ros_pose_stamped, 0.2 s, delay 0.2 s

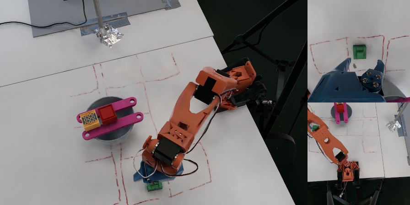R 211 165 56, 4 -1 -100, 99 -14 4, 49. Camera 256 298 659, -13 -44 -89, -96 29 0
pose: {position: {x: 0.2106, y: 0.1651, z: 0.0565}, orientation: {x: 0.754, y: 0.657, z: 0.014, w: 0.016}}
gripper: {position: 0.0494}

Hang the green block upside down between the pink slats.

pose: {position: {x: 0.2108, y: 0.1675, z: 0.0485}, orientation: {x: 0.748, y: 0.663, z: 0.002, w: 0.016}}
gripper: {position: 0.0496}
